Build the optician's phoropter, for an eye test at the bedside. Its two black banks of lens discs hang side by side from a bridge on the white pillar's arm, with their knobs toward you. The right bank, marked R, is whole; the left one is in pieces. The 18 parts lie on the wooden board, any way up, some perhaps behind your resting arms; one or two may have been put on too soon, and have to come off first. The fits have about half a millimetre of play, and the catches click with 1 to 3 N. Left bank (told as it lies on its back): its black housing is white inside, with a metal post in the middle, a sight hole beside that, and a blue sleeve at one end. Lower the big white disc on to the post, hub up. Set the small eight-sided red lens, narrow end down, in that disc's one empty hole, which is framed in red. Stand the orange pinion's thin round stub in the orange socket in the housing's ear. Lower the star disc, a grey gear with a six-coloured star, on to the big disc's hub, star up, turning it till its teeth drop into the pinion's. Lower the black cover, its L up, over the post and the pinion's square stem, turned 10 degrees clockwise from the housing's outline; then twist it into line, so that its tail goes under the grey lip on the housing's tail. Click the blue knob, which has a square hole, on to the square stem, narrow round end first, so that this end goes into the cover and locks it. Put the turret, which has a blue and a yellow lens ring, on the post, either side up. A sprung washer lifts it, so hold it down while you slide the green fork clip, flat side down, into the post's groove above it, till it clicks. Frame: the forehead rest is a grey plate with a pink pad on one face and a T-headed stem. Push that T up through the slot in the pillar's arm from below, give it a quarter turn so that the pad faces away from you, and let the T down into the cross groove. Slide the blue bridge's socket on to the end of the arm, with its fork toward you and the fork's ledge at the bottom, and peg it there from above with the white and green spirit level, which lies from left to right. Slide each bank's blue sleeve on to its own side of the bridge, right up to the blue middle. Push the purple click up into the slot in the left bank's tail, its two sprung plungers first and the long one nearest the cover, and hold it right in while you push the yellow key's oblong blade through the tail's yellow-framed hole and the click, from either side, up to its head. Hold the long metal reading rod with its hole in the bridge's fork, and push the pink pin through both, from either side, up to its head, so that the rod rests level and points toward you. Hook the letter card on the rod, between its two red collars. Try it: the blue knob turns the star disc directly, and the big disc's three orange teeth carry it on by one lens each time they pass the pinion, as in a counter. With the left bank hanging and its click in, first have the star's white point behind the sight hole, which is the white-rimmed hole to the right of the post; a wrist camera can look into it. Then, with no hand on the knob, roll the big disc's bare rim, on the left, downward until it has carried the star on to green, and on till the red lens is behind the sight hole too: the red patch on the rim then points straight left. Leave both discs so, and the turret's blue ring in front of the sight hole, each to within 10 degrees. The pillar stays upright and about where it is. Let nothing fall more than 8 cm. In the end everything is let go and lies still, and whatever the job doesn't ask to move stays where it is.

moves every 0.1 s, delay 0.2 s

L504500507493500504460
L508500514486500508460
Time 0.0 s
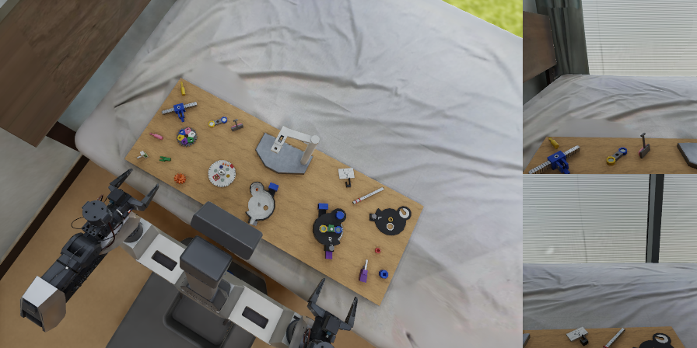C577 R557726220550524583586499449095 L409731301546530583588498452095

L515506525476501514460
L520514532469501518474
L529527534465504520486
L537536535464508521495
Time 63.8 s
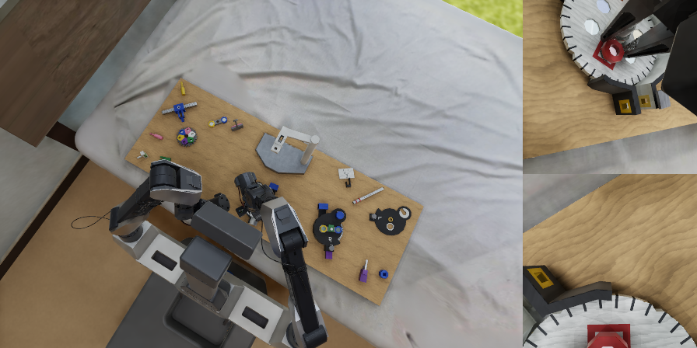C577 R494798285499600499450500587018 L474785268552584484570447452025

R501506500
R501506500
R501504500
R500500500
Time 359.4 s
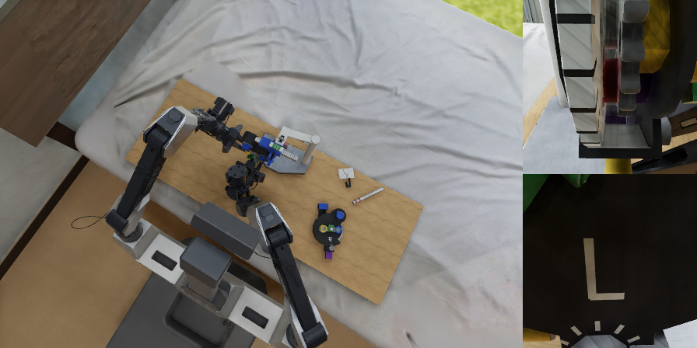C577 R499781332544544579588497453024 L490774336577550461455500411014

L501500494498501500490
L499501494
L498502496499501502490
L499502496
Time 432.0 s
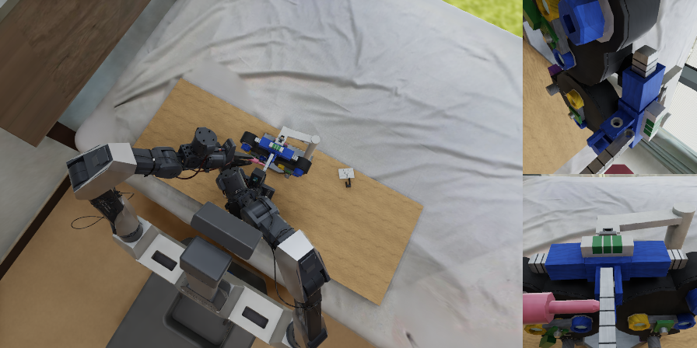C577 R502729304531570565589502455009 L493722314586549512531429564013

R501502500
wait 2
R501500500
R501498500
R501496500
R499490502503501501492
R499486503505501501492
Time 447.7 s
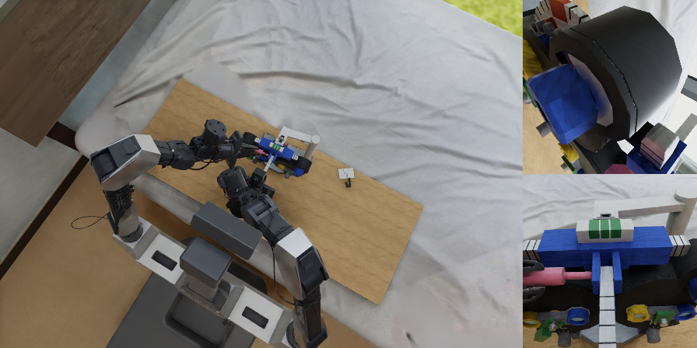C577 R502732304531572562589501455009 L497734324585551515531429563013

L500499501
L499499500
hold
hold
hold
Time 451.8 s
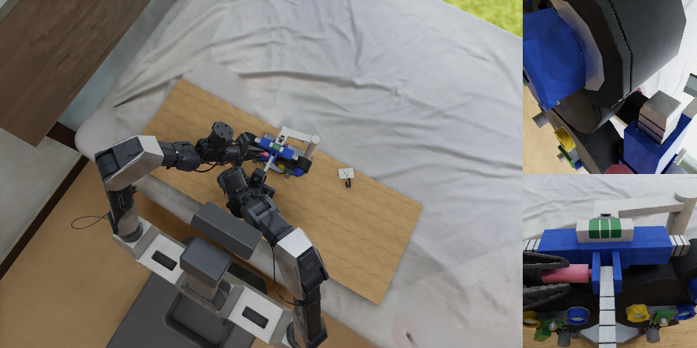C577 R502732304531572562589501455009 L501733322584552515533430563013

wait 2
L502500499
L503499497500501499490
L505499495500502499490
L506499494499503498490
L507499493499503498490
L508499492499504498490
L507499492499504498490
L506499492499503498490
L506499493500503498490
L505499493500503499490
L505499493
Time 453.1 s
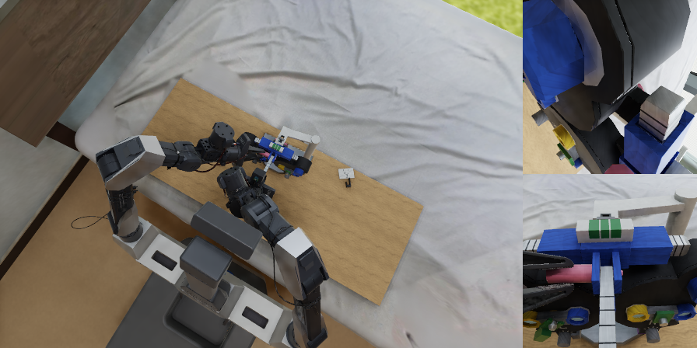C577 R502732304531572562589501455009 L502733322584552514533429563013

L505499493
L505499493
L504499493
L505499493
L505499493
L503500496499502499490
L502500498500501500490
L501501499
L500501501500500500490
L499502503500499500490
R500500500500500500514 L499502502500499501514
R500500500500500500508 L500501502500499500507
R500500500500500500505
hold
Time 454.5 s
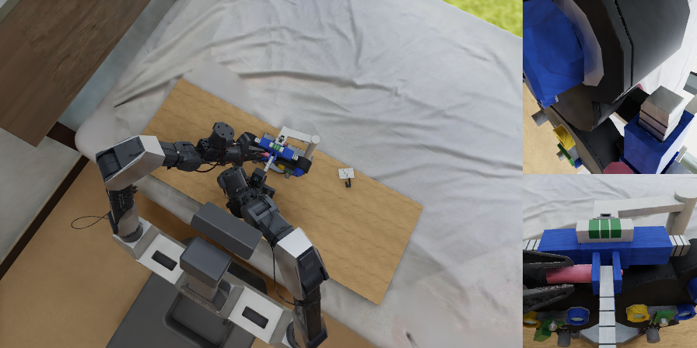C577 R502732304531572562589501455015 L502733322584552514533429563018

hold
L500501502
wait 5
R497492496 L493496498
R495485491 L486491496
R500484488499499500520 L473489497506502503500
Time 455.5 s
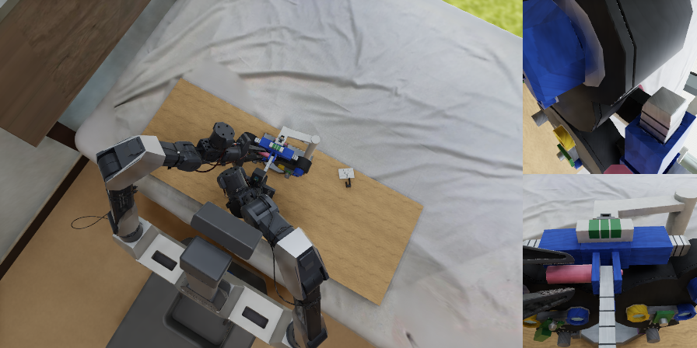C577 R502732304531572562589501455017 L502733322584552514533430563020

R506486486496498500520 L464489499511504505500
R525494489492496500511 L453499501519508511500
R539501494489495500500 L447507502526511516500
R555512498488496500500 L441516503529514521500
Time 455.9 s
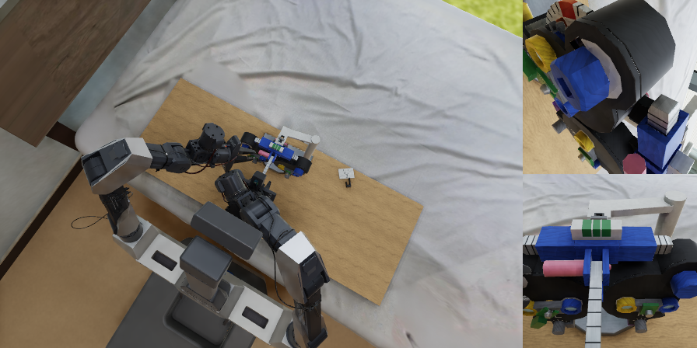C577 R503729300531574559590498456036 L494732320582555515538427557020

R559519500487495501500 L439519503531517523500
R560527500489496501500 L438522504529519525500
R559530500491497502500 L439523503526521526500
R557536499491496503500 L439523504523522526500
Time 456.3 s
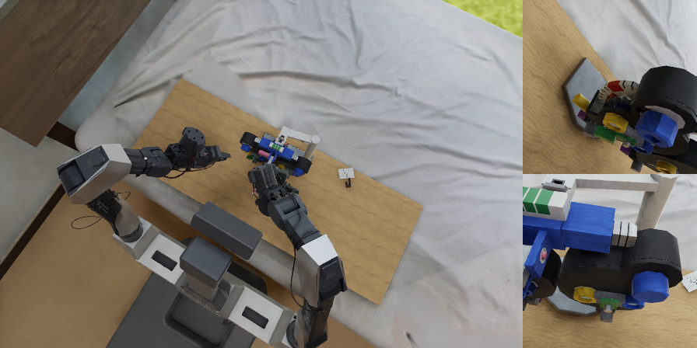C577 R520735298522585547595492470036 L470741321566571524572431505020

R557538499492496503500 L438524504521523527500
R558538499494496503500 L440524504517524527500
R557538499496495503500 L442524503514524526500
R557539498497495503500 L451520503510519521500
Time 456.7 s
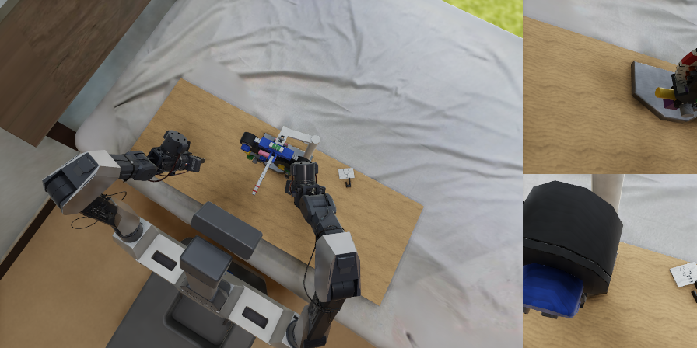C577 R539748299513591539598494481036 L447751321546584529584469456020

R556540497498495503500 L460517501506514517500
R556542497500495503500 L478509501503507509500
R555543496501496502500 L491503500
R552547496501496501500 L498500500
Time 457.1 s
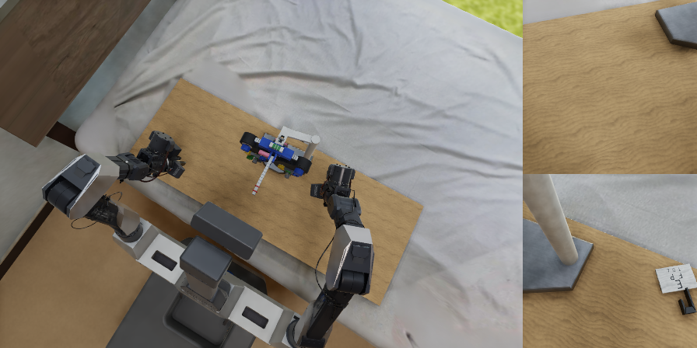C577 R559761300504592540600499494036 L430758322530590531573499431020

R548548497502496501500
R544550496503496502500
R542551495503496501500
R535544495502498500500
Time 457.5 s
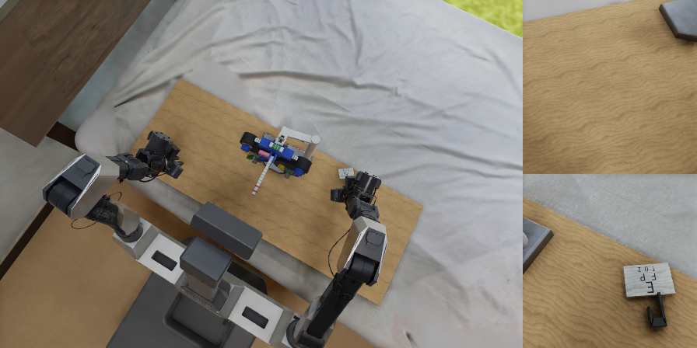C577 R577777300498590544600501503036 L429759322529590531573500431020

R527536496501498501500
R515520498
R507508499
R502502499
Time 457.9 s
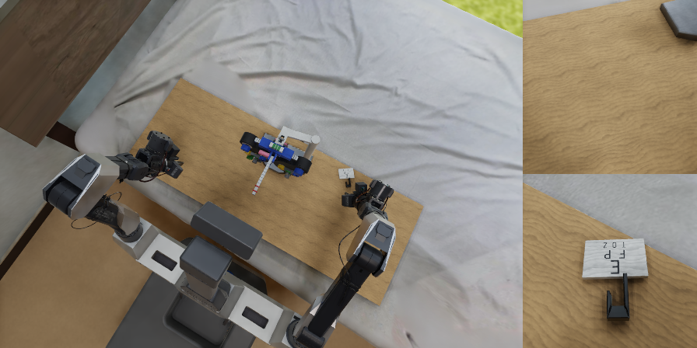C577 R588791299495588547600502508036 L429759322529591531573500432020

hold
hold
R498504510500500499500
R497508517500500498500
R497508514
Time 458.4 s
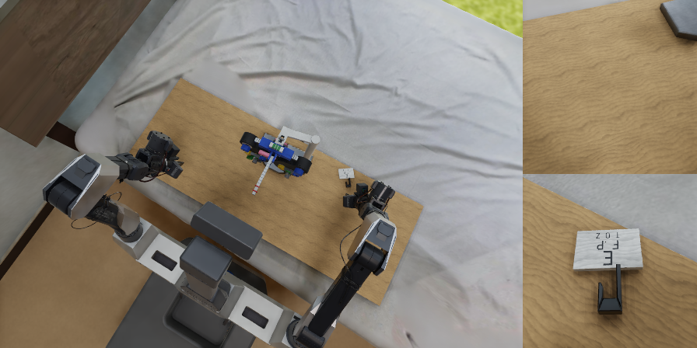C577 R590793299495588547600502508036 L429759322529591531573500431020

R494512509
R497512507498500500500
R498512508
R497511507
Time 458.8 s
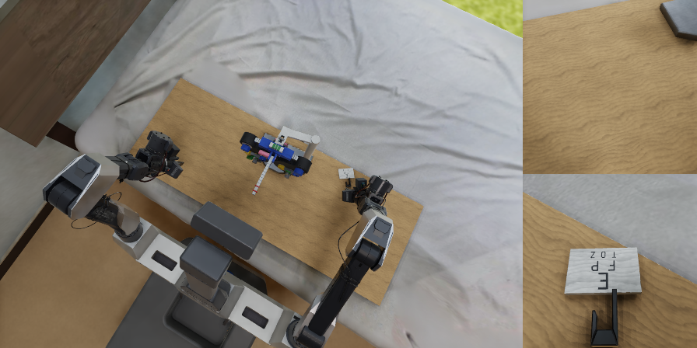C577 R590794305497588548600499508036 L429759322529591531573500431020

R497510505
R498509503
R498509503
R498509503
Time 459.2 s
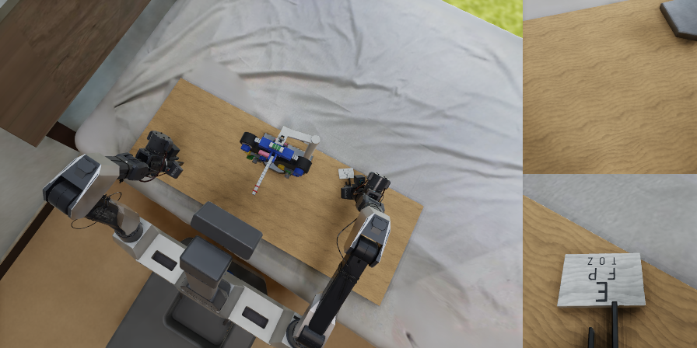C577 R589797308497588548600499508036 L429759322529591531573500431020

R497509502
R498506500499500500464
R498504500499500500464
R499502500500500500478
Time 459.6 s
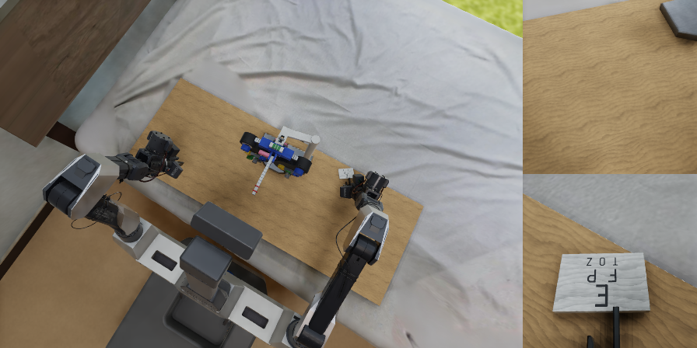C577 R589799309497588547600499508029 L429759322529591531573500431020

R499501500500500500484
R498502499499500500484
R499501500500500500484
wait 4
R500492500 L507501490503507502500
R500482501 L514503480506513503500
R495474498500499501490 L526505467509522504500
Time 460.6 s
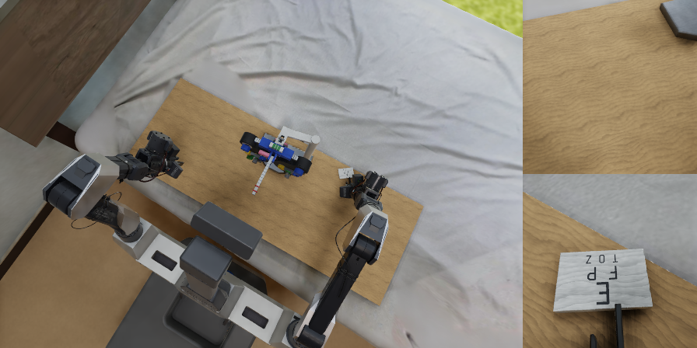C577 R589800309497588547600499508017 L429759322529591531572501431020

R492468498501499502490 L533507459511527505500
R481469492500498506490 L543509456513532505500
R471474486500497510490 L549511456514534505500
R459482479498496514490 L555512459514534506500
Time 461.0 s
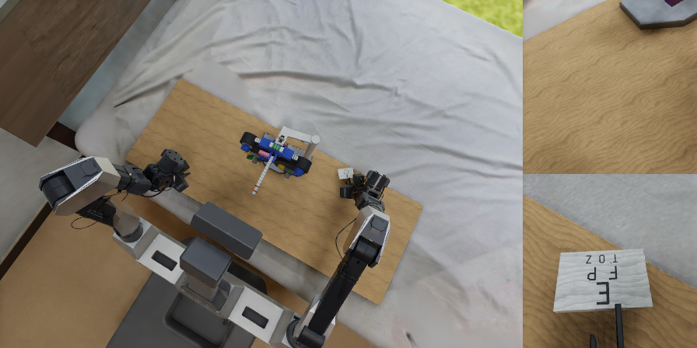C577 R586793307494589546600502509017 L437760312530587538552518416020

R452486475498495516490 L557514463515534507500
R449488473497495517490 L559515466516532507500
R448489472496496517490 L558515468516529507500
R448489473496496517490 L557516468517528507500
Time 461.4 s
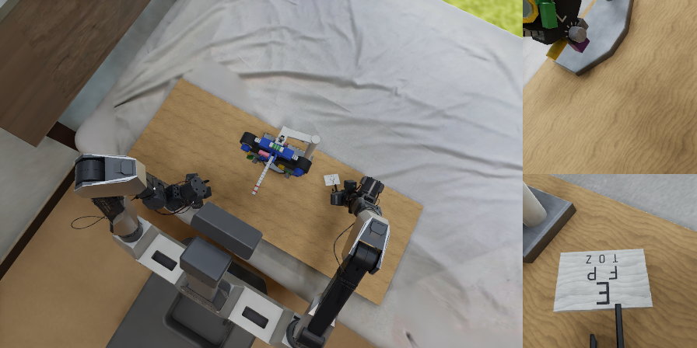C577 R572788300476587543597520513017 L454763301540581542515539409020

R447489472496496517490 L557516469517527507500
R450490474496496516490 L556516471517526506500
R452490475496496515490 L557515474517524505500
R461492480496497512490 L557515479516521504500
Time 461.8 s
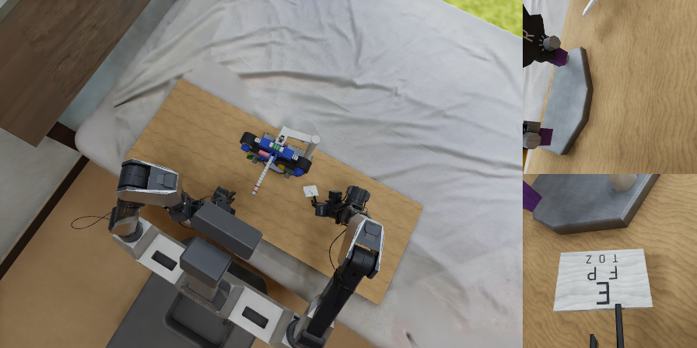C577 R551786288453581536588545516017 L476766292550574544477561424020

R469493483497498509490 L558515482515519503500
R484495492499499505490 L556514490513516503500
R494496498 L554514495512514502500
R500497502 L545512498510510501500
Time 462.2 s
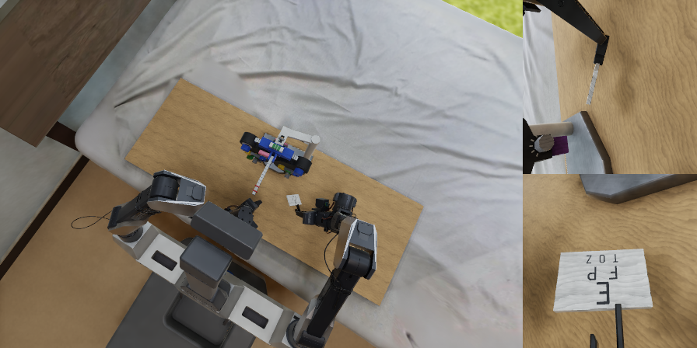C577 R535784280438573529578561515017 L499769285560566544453574452020

R500497502 L535512499508507501500
R500497502 L518509498504504501500
R500498501 L506506499
R501498501 L501504499
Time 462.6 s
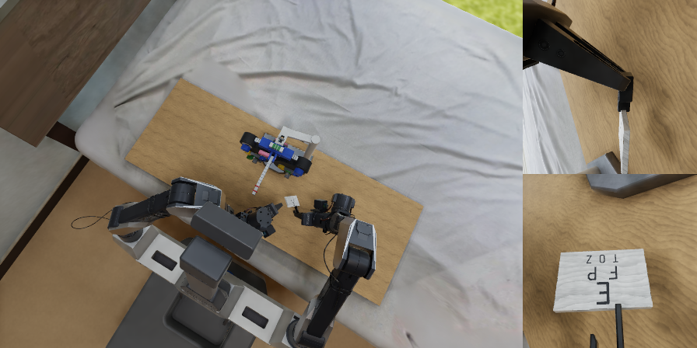C577 R534784278436572528577562515017 L517772284567561543446579472020

L501503499
L501502499
hold
hold
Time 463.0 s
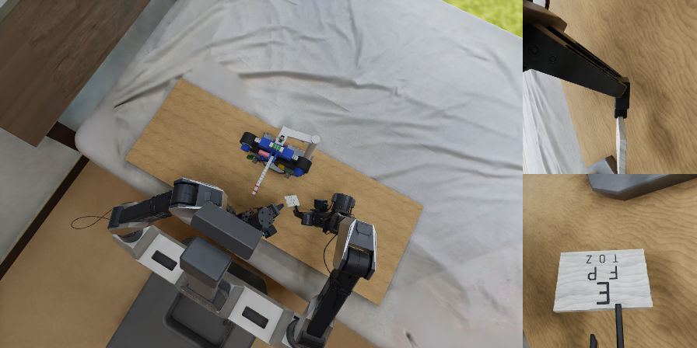C577 R533783279436572528577562515017 L519773283567561543445579473020

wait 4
L505506503501501500500
L510511506502502500500
L513517510502502500500
L512518511
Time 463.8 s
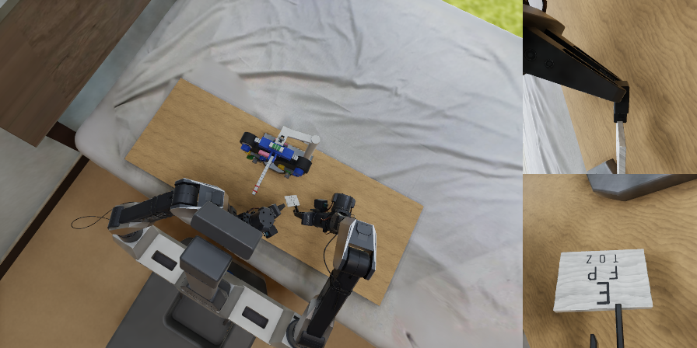C577 R533783279436572528577562515017 L519773283567560543445579474020

L509514509501500500500
L508511507
L508509505
L507508505
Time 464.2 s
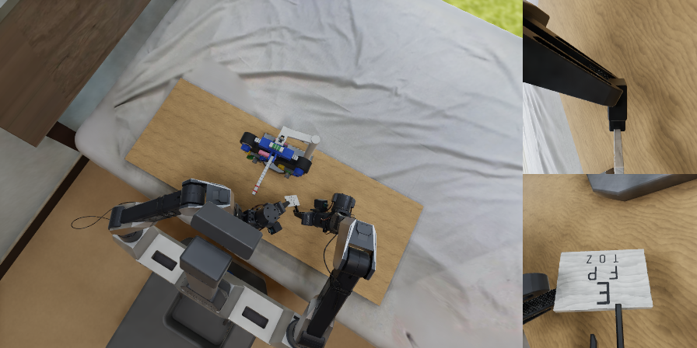C577 R533783279436572528577562515017 L525779287568559543445580477020

L505507505
L503505504
L503505504
L504505503
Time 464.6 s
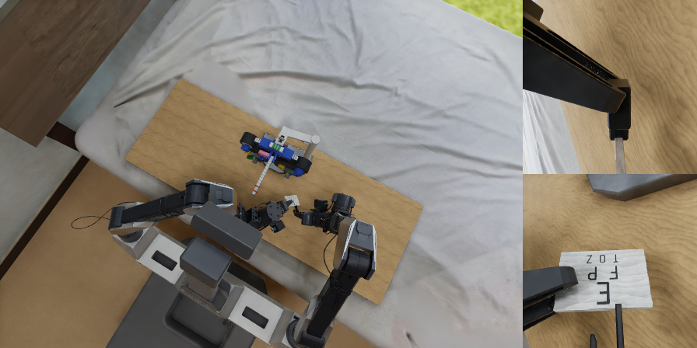C577 R533783279436572528577562515017 L527781288569559543445580477020

L505506504
L503505503
L501503502500500500479
L500501501500500500479
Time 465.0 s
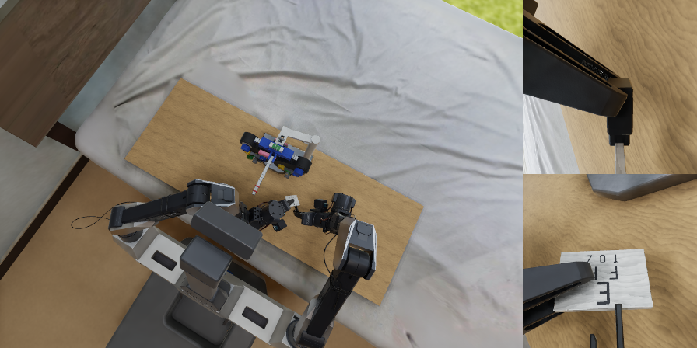C577 R533783279436572528577562515017 L529783289569559543445580477020

L500500501500500500492
hold
hold
hold
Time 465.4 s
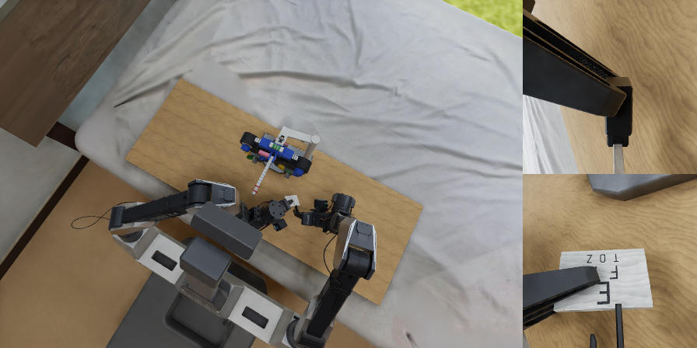C577 R533783279436572528577562516017 L529783289569559543445580477005

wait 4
R499500500500500500514
R499500500500500500508
R500500500500500500505
L501498499
L501498498
L501499498
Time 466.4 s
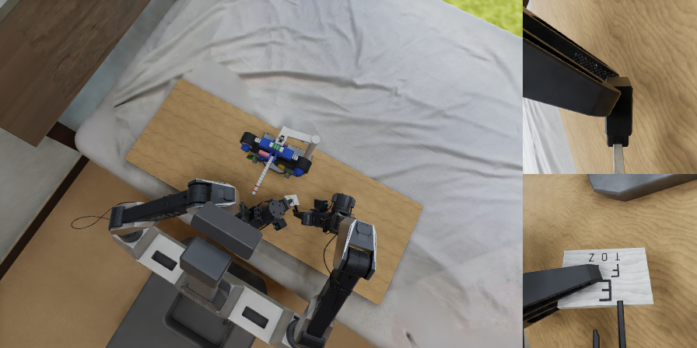C577 R533783279436572528577562516025 L529784290568559543444580477005

hold
R507494498
R513488496
R517483496
R518483496
R511489497
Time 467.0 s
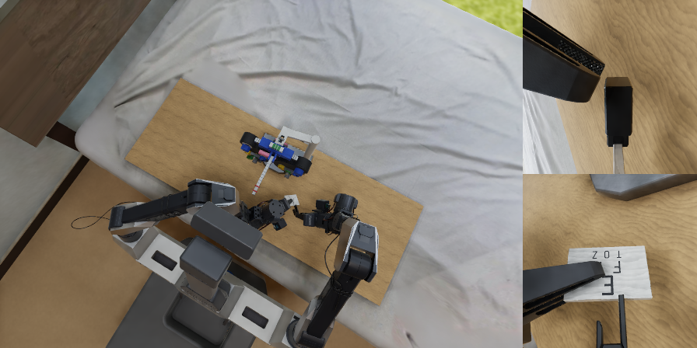C577 R535781278436572527576563516024 L529784290568559543444580477005

R505495500
hold
hold
hold
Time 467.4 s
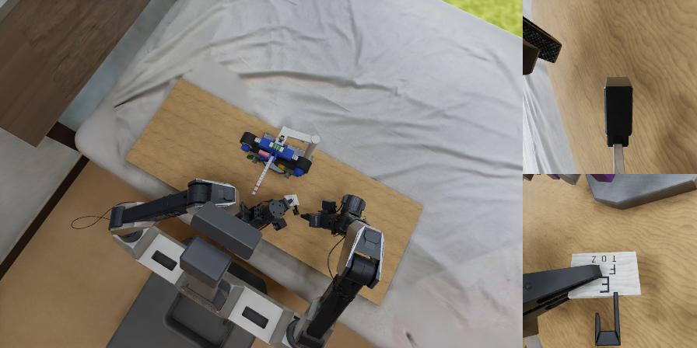C577 R539777277436572528577562516024 L529784290568559543445580477005

R496490499500497499500 L493501492497503498496
R491480499500495498500 L487503484494505495496
R483465503501491497500 L475509475491508495496
R474456506501488497500 L469511470490510493496
R466449508502486496500 L464505476487510494496
R462447509502485496500 L462500484484510496496
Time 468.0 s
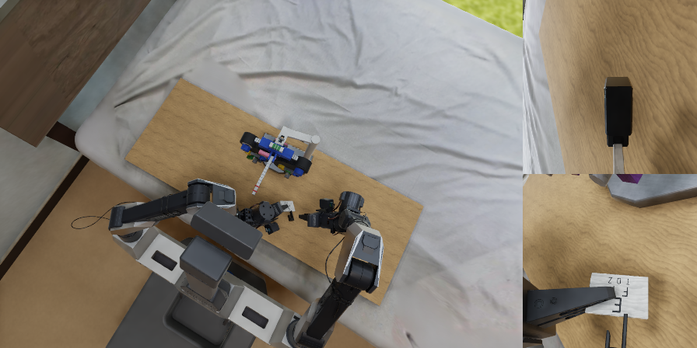C577 R535768276436574522577561520024 L523786283576557531449582474005

R459445509502485496500 L459487499480510499496
R460446509502485496500 L458474515476508500496
R460450508502485497500 L458460529473506501496
R461454508502486497500 L458454535471504501496
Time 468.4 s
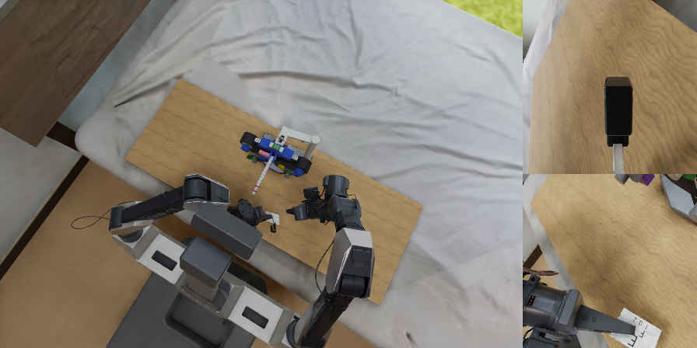C577 R524751278437577511575557533024 L510787274581558505447577464005

R467464506502488497500 L459451538470501498496
R472473505501490498500 L458451539469500497496
R484488503500494499500 L461456538469498497496
R493499502 L467458538469495497496
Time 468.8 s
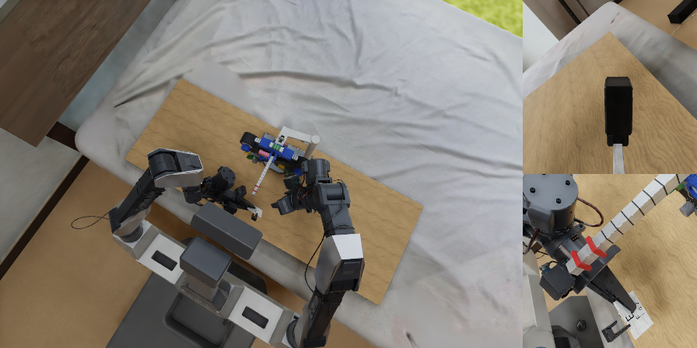C577 R510732281440580503571552548024 L494773280579553470440555441005

R498505499 L485464533472491499496
R500504500 L501470529475487502496
R500503500 L516478517482487503496
R500503500 L524486510488488504496
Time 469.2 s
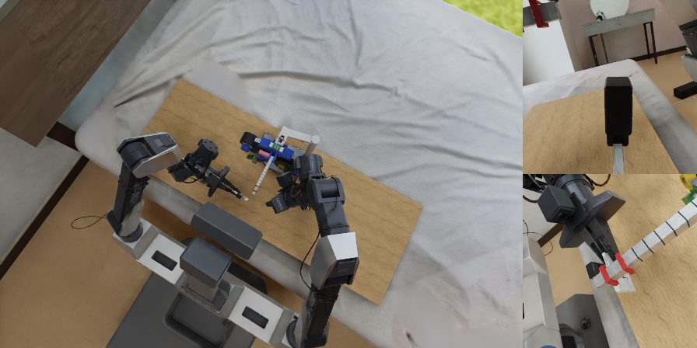C577 R506728282440580500568551552024 L482756293582532453446517418005

R500502500 L516492502494494502496
L506496497
L501500498
hold
